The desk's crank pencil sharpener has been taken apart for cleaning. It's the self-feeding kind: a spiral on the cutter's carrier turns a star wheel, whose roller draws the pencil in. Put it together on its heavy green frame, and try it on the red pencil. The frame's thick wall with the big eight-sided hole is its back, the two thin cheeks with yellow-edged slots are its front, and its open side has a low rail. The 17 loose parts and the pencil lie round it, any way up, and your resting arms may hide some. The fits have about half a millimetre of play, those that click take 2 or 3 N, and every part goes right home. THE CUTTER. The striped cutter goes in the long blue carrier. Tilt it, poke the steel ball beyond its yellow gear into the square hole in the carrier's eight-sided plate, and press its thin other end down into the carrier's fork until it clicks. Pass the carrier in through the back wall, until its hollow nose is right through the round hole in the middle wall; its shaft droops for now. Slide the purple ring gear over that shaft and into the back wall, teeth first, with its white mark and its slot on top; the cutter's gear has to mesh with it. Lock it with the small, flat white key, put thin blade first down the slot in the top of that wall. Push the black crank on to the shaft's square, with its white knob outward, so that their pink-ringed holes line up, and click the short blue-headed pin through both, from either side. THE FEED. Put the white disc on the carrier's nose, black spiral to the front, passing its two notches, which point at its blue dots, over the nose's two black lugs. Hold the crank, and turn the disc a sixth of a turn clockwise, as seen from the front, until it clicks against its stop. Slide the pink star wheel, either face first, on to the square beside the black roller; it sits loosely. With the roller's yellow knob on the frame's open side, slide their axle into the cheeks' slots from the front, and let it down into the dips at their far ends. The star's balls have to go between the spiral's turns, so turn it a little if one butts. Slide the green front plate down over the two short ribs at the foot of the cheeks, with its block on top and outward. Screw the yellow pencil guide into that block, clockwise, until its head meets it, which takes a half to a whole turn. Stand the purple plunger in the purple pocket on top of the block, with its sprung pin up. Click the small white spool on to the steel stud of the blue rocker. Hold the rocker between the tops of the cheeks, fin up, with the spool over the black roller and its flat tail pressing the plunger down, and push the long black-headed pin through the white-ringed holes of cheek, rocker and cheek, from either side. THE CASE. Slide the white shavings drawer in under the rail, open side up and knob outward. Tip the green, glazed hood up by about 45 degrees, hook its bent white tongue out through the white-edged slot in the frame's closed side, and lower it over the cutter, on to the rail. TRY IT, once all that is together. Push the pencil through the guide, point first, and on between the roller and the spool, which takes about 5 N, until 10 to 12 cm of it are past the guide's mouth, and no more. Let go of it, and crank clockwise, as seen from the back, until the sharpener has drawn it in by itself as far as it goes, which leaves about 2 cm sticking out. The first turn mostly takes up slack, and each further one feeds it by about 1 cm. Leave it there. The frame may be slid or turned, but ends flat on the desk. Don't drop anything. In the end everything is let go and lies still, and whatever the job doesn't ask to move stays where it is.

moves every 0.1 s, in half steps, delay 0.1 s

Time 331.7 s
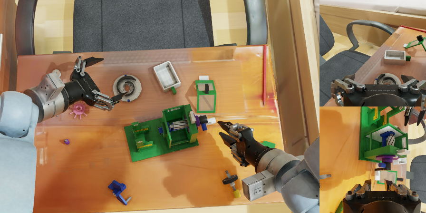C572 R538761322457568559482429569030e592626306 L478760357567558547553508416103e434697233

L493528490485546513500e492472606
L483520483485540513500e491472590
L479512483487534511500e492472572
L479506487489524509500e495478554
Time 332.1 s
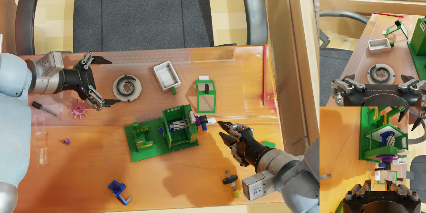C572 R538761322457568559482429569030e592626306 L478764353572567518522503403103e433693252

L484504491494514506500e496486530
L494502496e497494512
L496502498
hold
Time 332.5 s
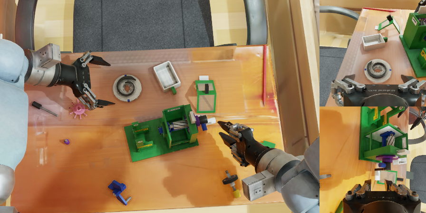C572 R538761322457568559482429569030e592626306 L475765352571570509514500401103e432690258

hold
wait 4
L500500500500500500486
L500500500500500500486
L500500500500500500490
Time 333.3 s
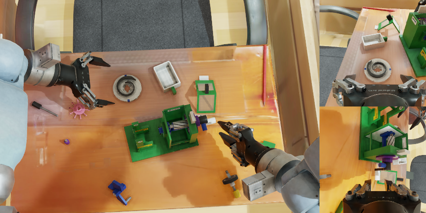C572 R538761322457568559482429569031e592626306 L475765352570570509513500401096e432690258

hold
hold
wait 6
L512512501
L522522501
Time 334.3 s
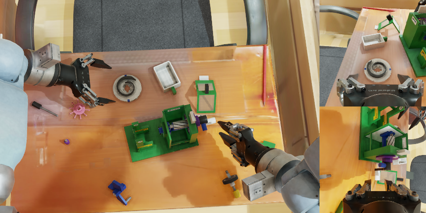C572 R538761322457568559482429569031e592626306 L475765352570570509513500401090e432690259

L532526502
L534526502e489492509
L532526504e483490513
L522534497
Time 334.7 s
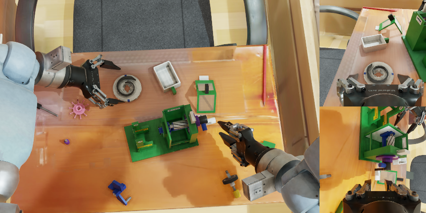C572 R538761322457568559482429569031e592626306 L481770353571570510514500401090e433689260

L516520499500502500472
L512506499500500500472
L504498502500500500480
L504500498500500500490
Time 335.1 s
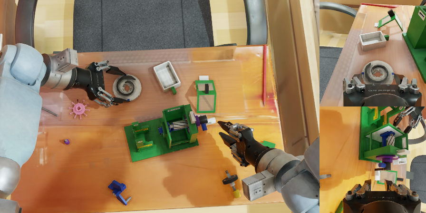C572 R538761322457568559482429569031e592626306 L483773353570570509513500401073e432688262

L504500500500500500490
L504500500500500500490
L504484500
L504466500
L502454502e467498486
L496452504e459494488
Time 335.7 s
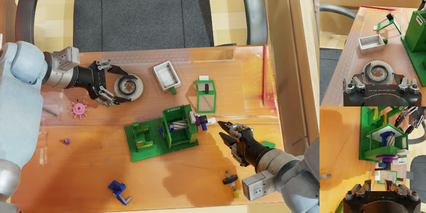C572 R538761322457568559482429569031e592626306 L484769352571570509513499401073e432689260

L492476500
L500490498
hold
hold
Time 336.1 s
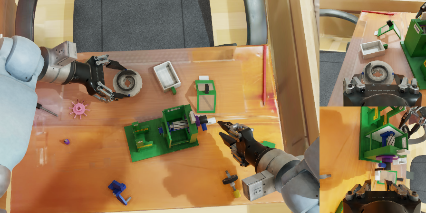C572 R538761322457568559482429569031e592626306 L484764353570571509513500401073e427688259

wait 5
L504500500500498498490e500500498
L516496501500496492490e500504494
L528490502501490484490e501506486
L540484500501486478490e501510476
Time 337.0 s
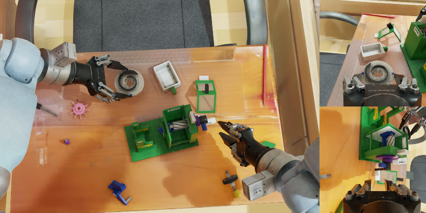C572 R538761322457568559482429569031e592626306 L486763353573567511515499401073e427689258

L546482499500482472490e500514468
L550474503498476466490e500514464
L544470504498472464490e500516456
L536470504494468464490e499516452
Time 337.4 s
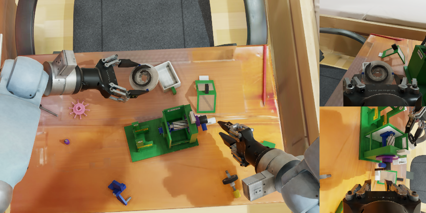C572 R538761322457568559482429569031e592626306 L495757354584549523530494405073e427691252

L526470505492466462490e499516450
L514472507490464461490e501514448
L502476508486462461490e501512446
L490484507484460463490e499510446
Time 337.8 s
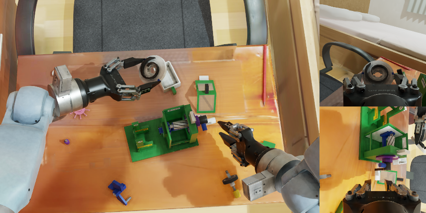C572 R538761322457568559482429569031e592626306 L500750357586526543549477416073e427694242

L478494505482462467490e499508448
L472502500482466469490e501506452
L468508502481468473490e500504458
L468514498483470477490e500504462
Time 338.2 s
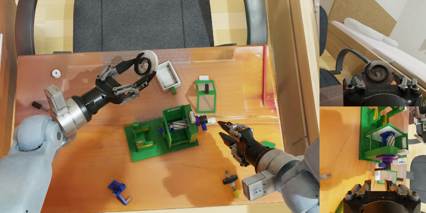C572 R538761322457568559482429569031e592626306 L495748359577512563561453436073e427696232

L472514494485476481490e500502468
L480514495489484487490e499502478
L486508499492490494490e501500488
L494504500e500500496
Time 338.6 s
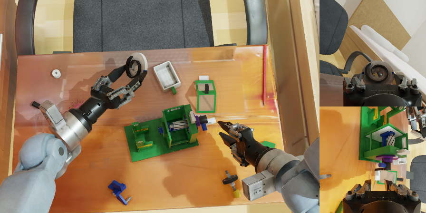C572 R538761322457568559482429569031e592626306 L490750358568510573563440450073e427696226

hold
hold
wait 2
L498496506500498498490e500500502
L491486516500492496490e502500500
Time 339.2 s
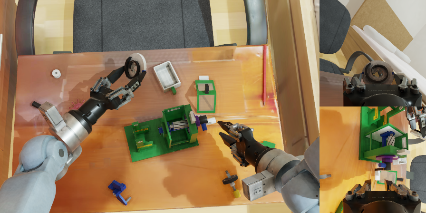C572 R538761322457568559482429569031e592626306 L489751358567511574563439452073e427696226

L480474531498484492490e502500496
L474460543497476484490e502500494
L465452548495470480490e504502492
L461452548491468475490e505502488
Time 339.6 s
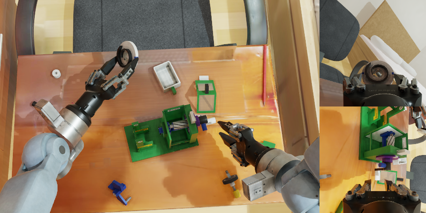C572 R538761322457568559482429569031e592626306 L483745365556507582564433463073e427696225

L457452546486466471490e507502486
L456458542482464467490e507502486
L460466530478464461490e507502484
L469480518472466458490e507502484
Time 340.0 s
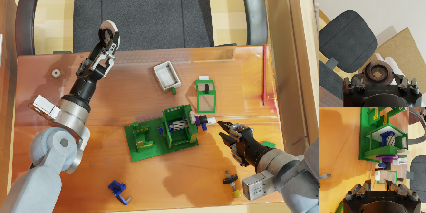C572 R538761322457568559482429569031e592626306 L473737374534508594553416488073e428697222

L484492503468472456490e507502482
L502496492464478454490e507502482
L521504479462482454490e507502482
L542504468462488454490e509502482
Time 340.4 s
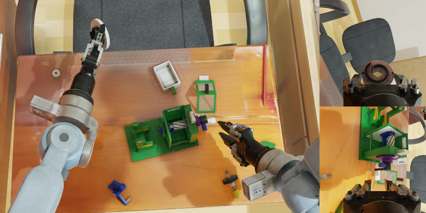C572 R538761322457568559482429569031e592626306 L469738374520525595523405520073e428697219

L560506457462496454490e507500484
L573500450464500456490e507500484
L581494446466504460490e507500486
L585488445470508464490e507500488
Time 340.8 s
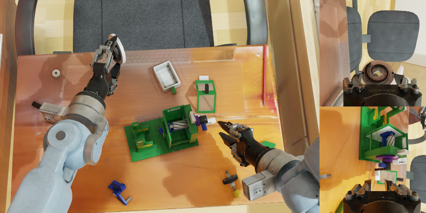C572 R538761322457568559482429569031e592626306 L481741365528544586492412547073e429697216

L577482448476510469490e507500490
L567480456481508475490e505500490
L550482467487506481490e504500494
L531486480493504490490e504500496
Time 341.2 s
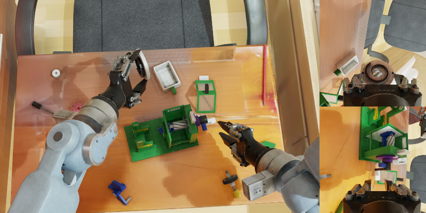C572 R538761322457568559482429569031e592626306 L494739355541550576479424561073e430697214

L515494491496502496490e504500498
L506496498
hold
hold
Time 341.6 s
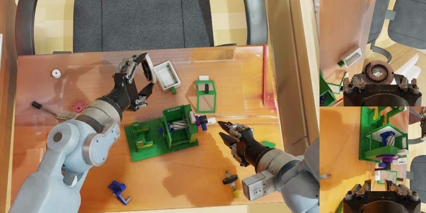C572 R538761322457568559482429569031e592626306 L498738353545551573477427565073e430697214

hold
L496506502494500496490e500500506
L486524497477498489490e495500522
L476534493459498482490e490500539
L477524487449500475490e483498551
L485502483450502469490e483498553
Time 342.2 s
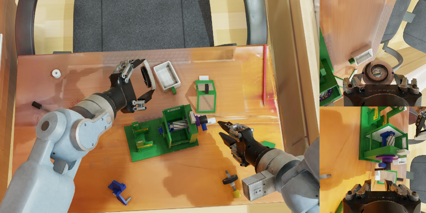C572 R538761322457568559482429569031e592626306 L497742349552561561470447579073e429697218

L495482484458504470490e485496547
L495480490473502480490e490496532
L494490500490500493490e493498514
L496500502
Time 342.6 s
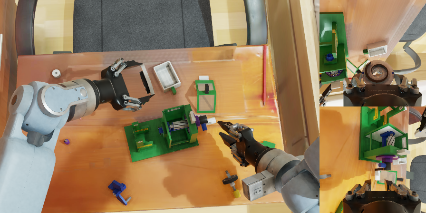C572 R538761322457568559482429569031e592626306 L497740346564564543465474590073e427696226

L496502502
L496502502
L496502502
hold
hold
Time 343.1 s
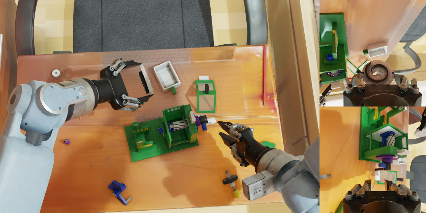C572 R538761322457568559482429569031e592626306 L496740346564564543465475590073e427696226

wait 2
L513516447488508499490e499500482
L537538346464520500490e499500448
L540540316458522500490e500498436
L524516395478512499490e498498460
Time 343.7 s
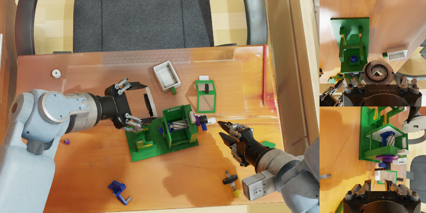C572 R538761322457568559482429569031e592626306 L500745328567569527473489596073e426696222

L503502474
hold
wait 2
L500510498
L500522498
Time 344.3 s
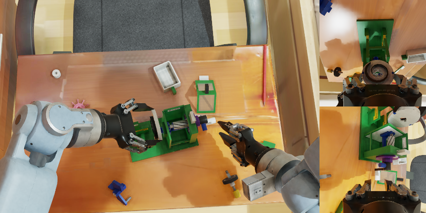C572 R538761322457568559482429569031e592626306 L502746320568570521476494597073e426696218

L500530498
L502530496
L502526496
L504524496
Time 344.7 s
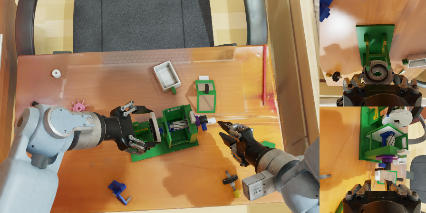C572 R538761322457568559482429569031e592626306 L501751320568571521476494597073e427696217

L504522498e520506499
L504520498e520506499
L504514498
L502512498
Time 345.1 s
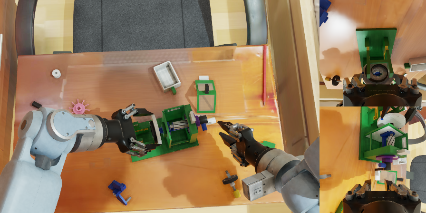C572 R538761322457568559482429569031e592626306 L502755320568571521476494597073e429697217

L502514500
L502514500
L502512500
L502508500
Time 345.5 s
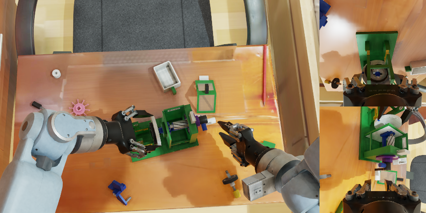C572 R538761322457568559482429569031e592626306 L501757320568571521476494597073e429697217

L504504500
hold
hold
hold
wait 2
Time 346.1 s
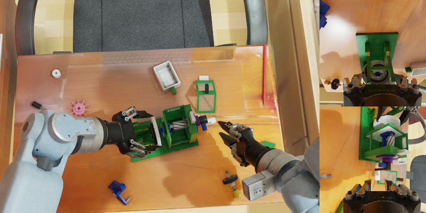C572 R538761322457568559482429569031e592626306 L502758320568571521475495597073e430697217

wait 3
L500498500498502498490
L502498500
L502498502
L504500502
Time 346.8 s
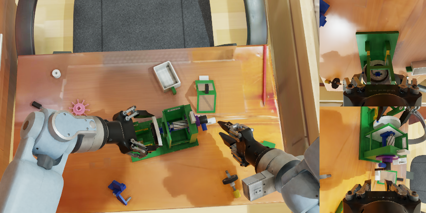C572 R538761322457568559482429569031e592626306 L502758320568570520476495597073e430697217

L506500502
L506500500
L504500500
L506500502
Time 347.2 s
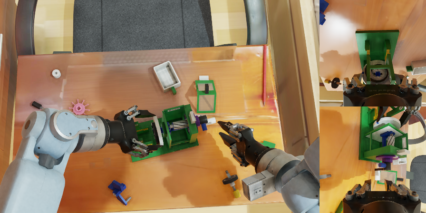C572 R538761322457568559482429569031e592626306 L503758320568570520476495597073e430697218

L506500502
L508500502
L506500502
L504500502
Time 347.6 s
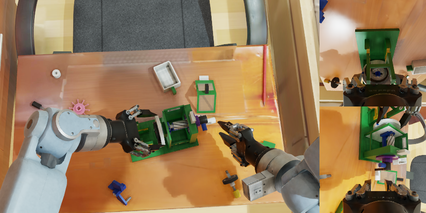C572 R538761322457568559482429569031e592626306 L504758320568570520476495597073e431697218

hold
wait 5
R493512512
R487522519
R487518517
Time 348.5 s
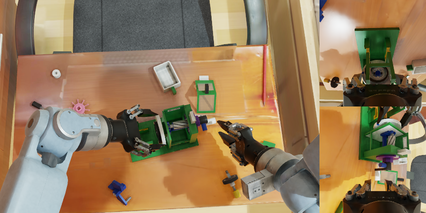C572 R537762324457568559482430569031e591627306 L504758320569570520476495597073e431697219

R491516514
R491516512
R489514513
R491512512
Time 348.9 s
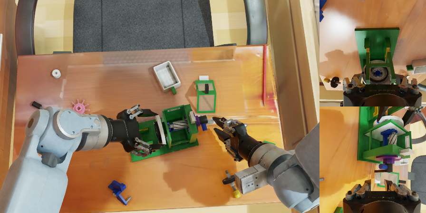C572 R535766326457568559482429569031e589629306 L504758320569570520476496597073e431697219

R496508506
R496508504
R496510506
R494510508
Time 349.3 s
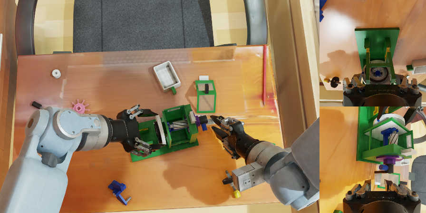C572 R534767328457568559482429568031e588631306 L504758320569570520476496597073e431697219

R496508506
R496506504
R498504502498502500477
R498502500498502500477
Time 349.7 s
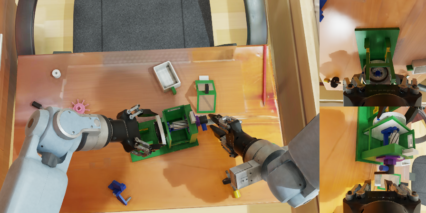C572 R533769329458568559482429569027e587632307 L504758320569570520476496597073e431697219

R498500500500500500483
R498500500500500500495
R498500500500500500495
R498500500500500500495
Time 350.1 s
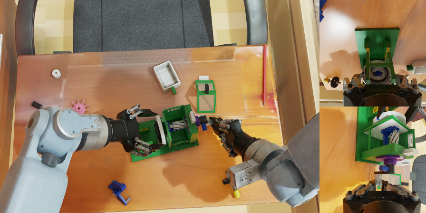C572 R533769329458569559482430569013e587632307 L504758320569570520476496597073e431697219

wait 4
R498500498
R496500498
R498500492
R499500486
R501498482
R501498480
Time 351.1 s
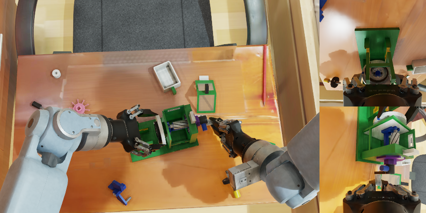C572 R533769329458568560482429569013e587632306 L504758320569570520476496597073e431697219

R501496480
R501496480
R501494480
R501492482
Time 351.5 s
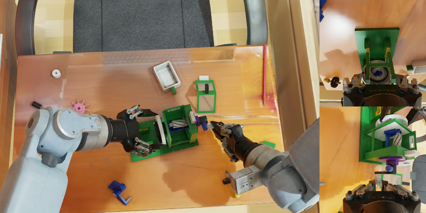C572 R534768326458569560482429569013e588632306 L504758320569570520476496597073e431697219

R501490482
R501490484
R499488486
R499488486
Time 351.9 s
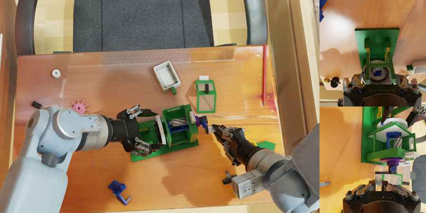C572 R534767324459569560482430569013e589631306 L504758320569570520476496597073e431697219

R499486488
R499486488
R498490492
R496494496
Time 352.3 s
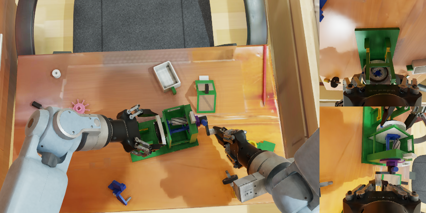C572 R535765322459569560482430569013e590630306 L504758320569570520476496597073e431697219

R496496496
R496496496e510500497
R496498498
hold
